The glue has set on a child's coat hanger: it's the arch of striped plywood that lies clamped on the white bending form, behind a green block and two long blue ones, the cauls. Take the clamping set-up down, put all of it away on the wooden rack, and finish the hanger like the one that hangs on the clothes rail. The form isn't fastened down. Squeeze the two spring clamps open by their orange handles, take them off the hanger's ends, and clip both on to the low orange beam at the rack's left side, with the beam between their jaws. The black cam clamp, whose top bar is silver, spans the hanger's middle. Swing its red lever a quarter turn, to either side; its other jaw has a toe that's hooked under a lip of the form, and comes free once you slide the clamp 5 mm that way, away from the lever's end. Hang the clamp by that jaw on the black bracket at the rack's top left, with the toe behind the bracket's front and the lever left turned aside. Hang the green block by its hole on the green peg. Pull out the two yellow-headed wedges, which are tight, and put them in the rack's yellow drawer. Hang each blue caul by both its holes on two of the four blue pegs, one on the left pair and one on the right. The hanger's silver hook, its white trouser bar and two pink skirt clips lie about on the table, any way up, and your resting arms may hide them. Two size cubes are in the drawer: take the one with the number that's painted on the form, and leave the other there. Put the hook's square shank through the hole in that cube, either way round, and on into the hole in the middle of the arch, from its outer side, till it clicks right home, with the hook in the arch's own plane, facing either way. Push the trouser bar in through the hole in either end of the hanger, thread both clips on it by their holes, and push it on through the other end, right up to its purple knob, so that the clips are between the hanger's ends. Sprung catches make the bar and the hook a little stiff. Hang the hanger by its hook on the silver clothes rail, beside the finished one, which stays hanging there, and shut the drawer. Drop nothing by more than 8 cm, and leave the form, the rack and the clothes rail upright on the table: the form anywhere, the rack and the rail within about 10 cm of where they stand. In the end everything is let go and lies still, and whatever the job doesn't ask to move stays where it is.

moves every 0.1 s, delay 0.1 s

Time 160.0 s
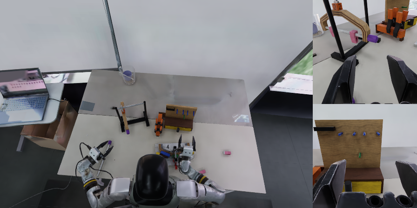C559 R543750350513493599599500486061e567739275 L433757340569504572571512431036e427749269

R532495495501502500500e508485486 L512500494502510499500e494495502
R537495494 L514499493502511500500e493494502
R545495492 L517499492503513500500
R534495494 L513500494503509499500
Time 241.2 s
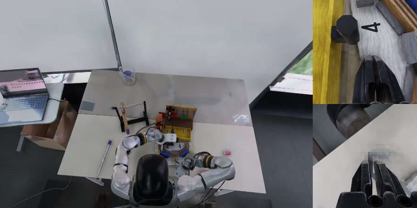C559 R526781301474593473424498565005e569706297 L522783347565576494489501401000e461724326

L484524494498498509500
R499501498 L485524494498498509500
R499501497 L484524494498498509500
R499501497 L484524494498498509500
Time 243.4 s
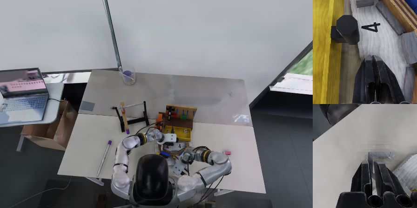C559 R525781308473592471424499565005e567708303 L522783347565576494489501401000e461724326

R500498511 L484524494498498509500
R500498512 L484524494498498509500
R500498512 L484524494498498509500
R500498512 L485524494498498509500
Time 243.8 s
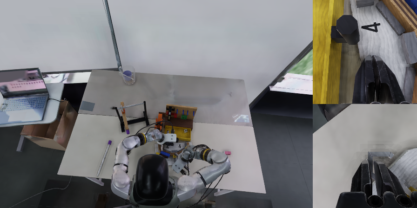C559 R525781310473592471424499565005e566708304 L522783347565576494489501401000e461724326

R500498512 L484524494498498509500
R500498514 L484524494498498509500
R499498514 L485524494498498508500
R499498514 L484524494498498509500
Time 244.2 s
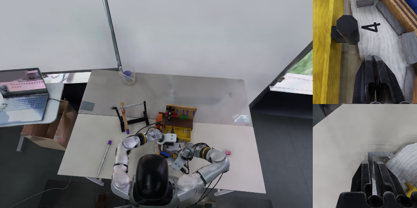C559 R525782312475592469424501565005e565709305 L522783347565576494489501401000e461724326

R498497514 L484524494498498509500
R498497515 L484524494498498509500
R498497512 L484524494498498509500
R498497510 L484524494498498509500
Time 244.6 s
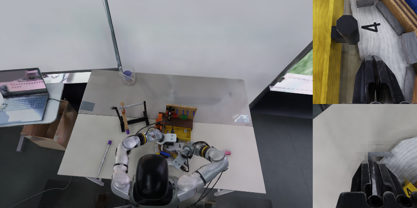C559 R525782314475591468423501564005e565709306 L522783347565576494489501401000e461724326

R498497509503501501496 L484524494498498509500
R498497509503501501496 L484524494498498509500
R497497509503501501496 L484524494498498509500
R497497509503501501496 L484524494498498509500
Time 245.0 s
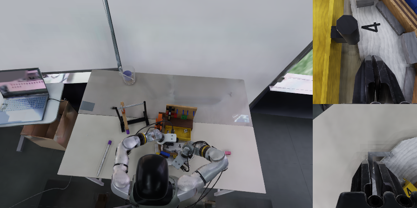C559 R526781314475591468423501564005e565709306 L522783347565576494489501401000e461724326

R498498509503501501496 L484524494498498508500
R498498508503501501496 L484524494498498509500
R497498508503501501496 L485524494498498509500
R497498508504501501496 L484524494498498509500
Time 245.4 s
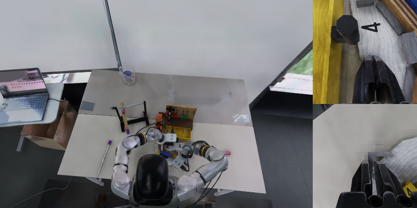C559 R526781314475591467423502564005e564709306 L522783347565576494489501401000e461724326

R497498508504501501516 L484524494498498509500
R497498508503501501516 L484524494498498509500
R499498508503501500511 L484524494498498509500
R502500503 L484524494498498509500
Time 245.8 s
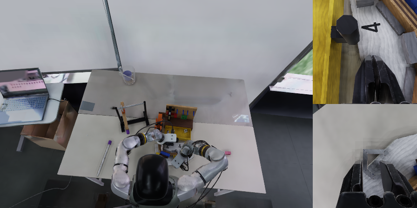C559 R525781316474592470424499564020e564709306 L522783347565576494489501401000e461724326

L484524494498498509500
L484524494498498509500
L484524494498498509500
L490514496499498505500
L496505498501499502500
L500494498501499500500
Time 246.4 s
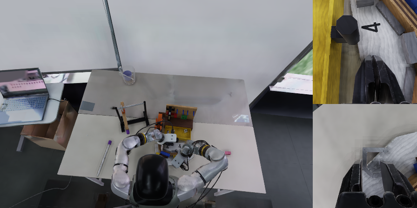C559 R525781316474592471424499565021e564709306 L521783347564577495490502401000e460722326

L502485499501500499500
R501486500 L500474497500502499500
R503474498499501500500 L499466495500504498500
R512474500499509500500 L487476485499511500500
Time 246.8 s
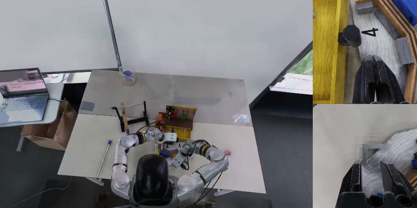C559 R526776319473593475425496566021e565707304 L521775347564576496489504401000e457719326

R521484500498515500500 L479488476499517501500
R527491504499519499500 L479495471500522501500
R528493506499520499500 L482498470501523502500
R527495508499518499500 L505499476501519501500
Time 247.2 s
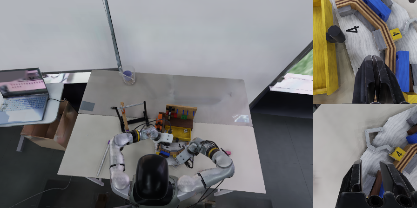C559 R534771321470594483441496581021e569703297 L514771339562576482468503405000e453714327

R524497510499516500500 L522499483501513501500
R521498510499514500500 L530500489500508501500
R513500504498509500500 L517499498e514507500
R509501506498505500504 L506500502e504506500
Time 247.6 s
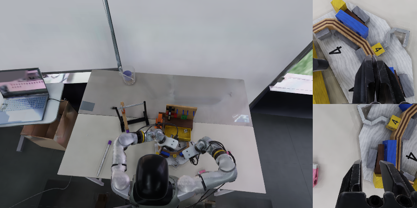C559 R542770327468594490456494590021e570702295 L523771333558577473455502411000e458714327

R507501509497504500500 L500500504
R507501512497504500500 L499501502
R506500510498503500500
R505500508498502501500
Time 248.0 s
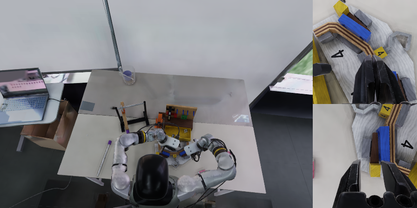C559 R544770331469595491460495591024e569703297 L523771334558577474455503411000e459715327

R504501506498502501500
R502501505
R503501504499502500500
R502501504
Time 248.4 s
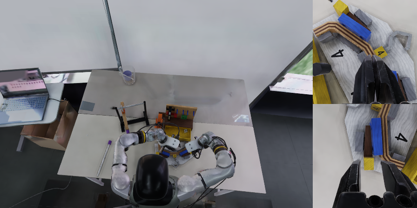C559 R546769334468595492462495592024e568704299 L523771334558577474455503411000e459715327

R502501504
R501501501
hold
R500501497
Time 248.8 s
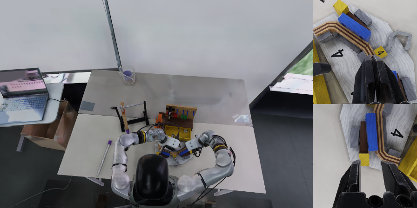C559 R546769336469595493462495592024e568704300 L522771334558577474455503411000e459715327

R500501497
R500502497
R499501498
hold
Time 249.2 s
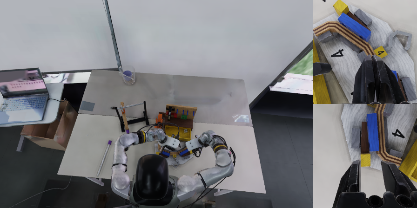C559 R546769336468594492462496593024e568704300 L522771334558577474456503410000e459715327

hold
hold
hold
R500509500499501500500 L500508502
R499518501498501501500 L500516503499500499500
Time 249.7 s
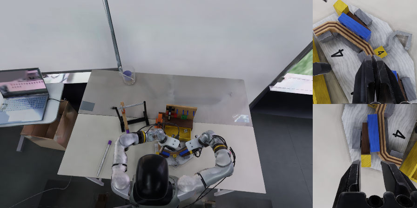C559 R546770335468594490462497592024e568705301 L522771334558577473456502410000e459716327

R500521502 L500518504
R502519502 L500516503
R503517502 L499514502
R503517501 L499513500
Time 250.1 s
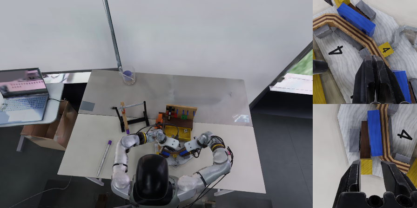C559 R545776336466593489462497592024e567708303 L523777335559576473456502410000e460720326

R502515500 L499509499
R504513500500502497500 L497509498500501503500
R504513499500503497500 L495510498500500504500
R504513499500503497500 L493512497499500505500
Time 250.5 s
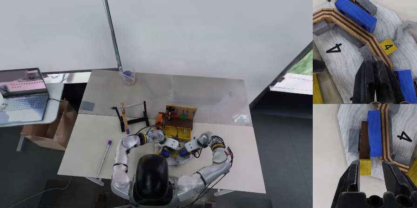C559 R545776336465593489460496591026e566709303 L522779336559576473456502410000e460722326

R504513499500503497500 L494511497499500505500
R504513499500503497500 L492513497499500505500
R504513499499503497500 L491516497499499506500
R504513499499503497500 L489518497499499507500
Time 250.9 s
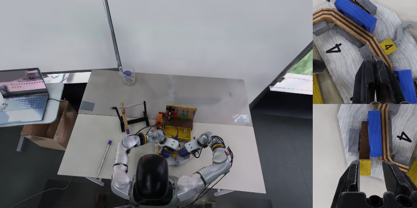C559 R545776336465593489459495591026e566709303 L522779336559576473456502410000e461722326

R505513499499504496500 L488519497499499508500
R505513499499504496500 L489519497499499508500
R504513499499504497500 L489519497499498507500
R504513499500504497500 L488518498499498507500
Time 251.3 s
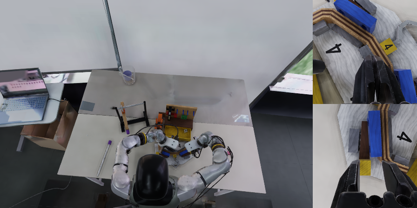C559 R545776336465593489459495591026e566709303 L522779336559576472455502411000e461722326

R504513499500504497500 L489518497499498507500
R504513499499504497500 L489518497499498507500
R505513499499503497500 L489518497499498507500
R505513499499503497500 L489518497499498507500
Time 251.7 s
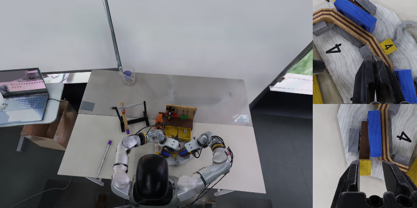C559 R545776336465593489459495591026e566709303 L522779336559576472455502411000e461722326

R504513499499504497500 L489518497499498507500
R504513499499504496500 L489518497499498507500
R504513499499504496500 L489518497499498507500
R505513499499504497475 L489518497499498507500
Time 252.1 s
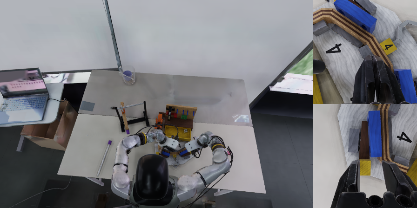C559 R545776336465593489459495591026e566709304 L522779336559576472455502411000e461722326

R505513499499504497475 L489518497499498507500
R503513503501505498487 L489518497499498507500
R504513498500504497500e498505503 L489518497499498507500
R504511498500503497500 L489518497499498507500
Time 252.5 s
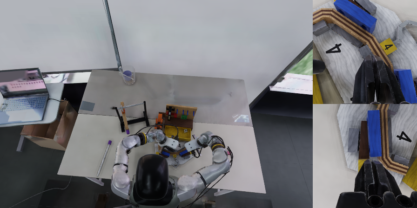C559 R545776336465593489460495591000e566709303 L522779336559576472455502411000e461722326

R504511497499503497500 L489518497499498507500
R511510499499504495500 L489518497499498507500
R516510500499504494500 L489518497499498507500
R520510502499504494500 L489518497499498507500
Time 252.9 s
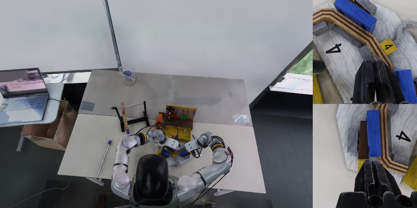C559 R545776336465593490460494591000e566709304 L522779336559576472455502411000e461722326

R524509504499505494500 L489518497499498507500
R525509501498505494500 L489518497499498507500
R517502497497500497500 L489518497499498507500
R511498501499499500500 L489518497499498507500
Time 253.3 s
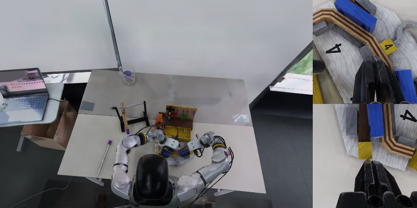C559 R552779338469595491463497593000e566712305 L522779336559576472455502411000e461722326

R509497504 L489519497499498507500
R509496504500499502500 L489518497499498507500
R508496504 L489518497499498507500
R506497503 L489518497499498507500
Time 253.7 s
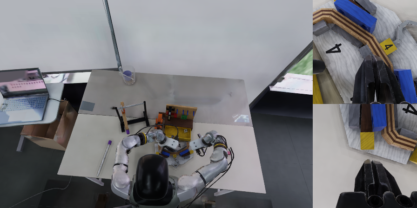C559 R554778339467594490462497592000e565713306 L522779336559576472455502411000e461722326

R504498502 L489518497499498507500
R503500500 L489518497499498507500
R502500499 L489518497499498507500
R502500499 L489518497499498507500
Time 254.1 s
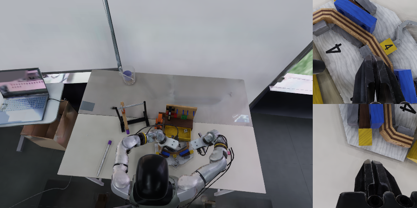C559 R554778339467594490462496592000e564714306 L522779336559576472455502411000e461722326

R502500499 L489518497499498507500
R504500500 L489518497499498507500
R503500500 L489519497499498507500
L489518497499498507500
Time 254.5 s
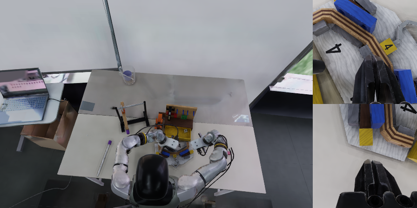C559 R555778339467594490463497593000e565714306 L522779336559576473455502411000e461722326

L489518497499498507500
L489518497499498507500
L489518497499498507500
R497501497498500500525 L489518497499498507500
R495502494497499501525 L489518497499498507500
R492504493497500501517 L489518497499498507500
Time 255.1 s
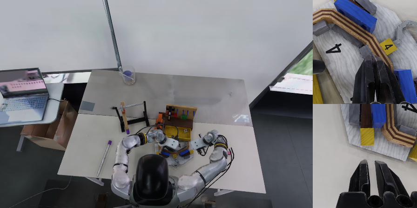C559 R554778338467594488462498592024e565714306 L522779336559576473455502411000e461722326

R490505494 L489518497499498507500
R489505494 L489518497499498507500
R490505495 L489518497499498507500
R491504495 L489518497499498507500
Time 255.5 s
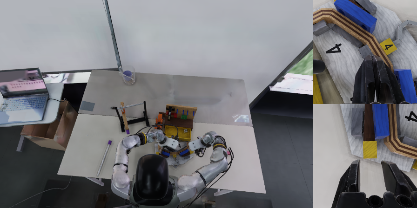C559 R550779336466593487463499593025e565713305 L522779336559576473455502411000e461722326

R495503497 L489518497499498507500
R496502497 L489518497499498507500
R495503497 L489518497499499507500
R493503496 L489518497499498507500
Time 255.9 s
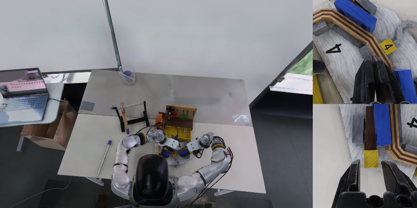C559 R548780335466593487463500593025e566712305 L522779336559576473455502411000e461722326

R492503497 L489518497499498507500
R495502498 L489518497499498507500
R498501499 L489518497499498507500
L489518497499498507500
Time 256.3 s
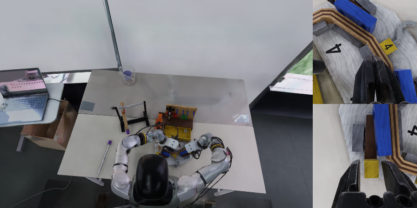C559 R546781334466593487463500593025e566711304 L522779336559576473455502411000e461722326

L489518497499498507500
L489518497499498507500
L489518497499498507500
L489518497499498507500
L489518497499498507500
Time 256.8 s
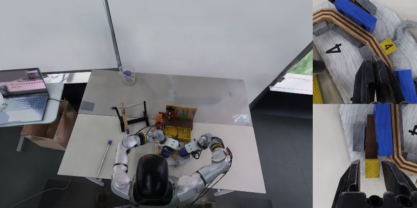C559 R546781334467593486462500593025e566711304 L522779336559576473455502411000e461722326

R500500500500499500476 L489519497499499507500
R500500501500499500476 L489518497499498507500
R500500500500499500486 L488518497499498507500
R500500500500500500486 L489518497499498507500
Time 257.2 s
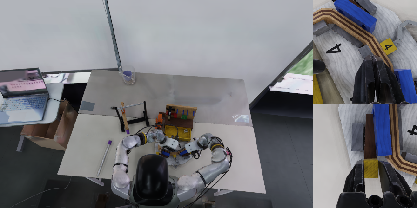C559 R546781334467593487462499592016e566711304 L522779336559576473455503411000e461722326

R500500500500500500486 L489518497499498507500
R506500501500501499490 L489518497499498507500
R512500503500502497490 L489518497499498507500
R516500505500502497490 L489519497499498507500
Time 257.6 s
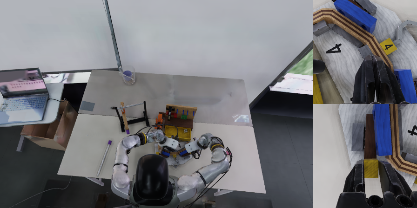C559 R546781335467593487461499592016e566711305 L522779336559576473455503411000e461722326

R519499506500503497490 L489518497499498508500
R516499505 L488518497499499508500
R508498503 L488518497499498508500
R506498504500499502490 L489518497499498507500
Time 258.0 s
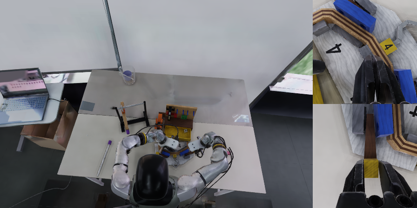C559 R553780336470595488463500593016e565713305 L522779336559576473455503411000e461722326

R506497504 L489519497499498507500
R506497505500499503490 L488518497499499507500
R505497504 L488518497499499507500
R503498503 L488519497499498507500
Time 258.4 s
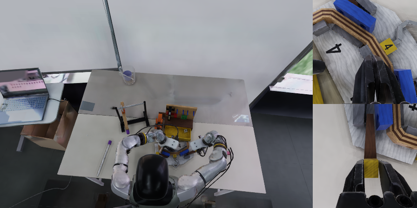C559 R555779338468594486461500592016e564715306 L522779336559576473455503411000e461722326

R502498502 L488518497499498507500
L489518497499498507500
L488519497498498507500
L488518497498498507500
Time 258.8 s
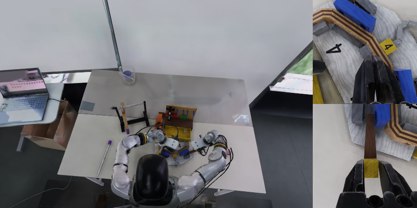C559 R555779338468594487462499592016e564716307 L522779336559576473455503411000e461722326

R499501499 L488518497499499507500
L489518497499498508500
L489519497499498508500
L488519497499498508500
L488518497499498507500
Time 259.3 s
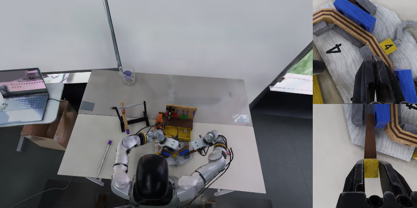C559 R555779338467594487462500592016e564716307 L522779336559576473455503411000e461722326

L488518497499498507500
L489518496498498507500
L488518497498498508500
R500490500 L493510497499499505500
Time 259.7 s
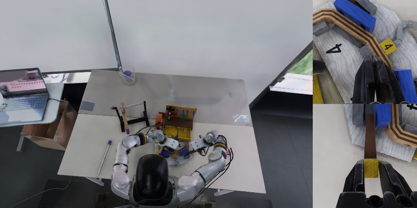C559 R555779338467593487462500592016e564715307 L522779336559576473455503411000e461722326

R500479500 L499501497499500501500
R498473507500501500490 L501492497499500500500
R496473512500502501490 L501483498499500499500
R491483524500507501490 L502475498
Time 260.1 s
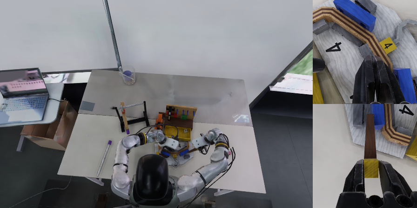C559 R555771339467594487463500593016e564712307 L521778336558577474456502410000e460720326

R487491535501512501490 L504469497
R489497532501511500490 L503477496
R490495528501516500490 L502488497
R486495525501519500490 L501496497
